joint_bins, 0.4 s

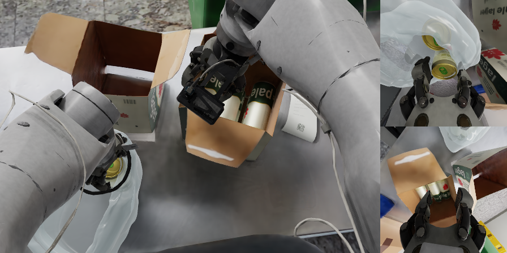R joints 56 -99 -81 -63 -56 -46 -69, 483 -57 283, -11 33 -94, 65 74 19, 59. L joints 113 97 -103 -104 -144 36 -23, 389 140 174, 1 1 -100, 74 -67 0, 61. Camera 180 7 912, 35 -4 -94, -12 -99 0

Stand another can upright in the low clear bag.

120 123 121 145 103 135 113 124 139 127 127 128 125 121 139 69
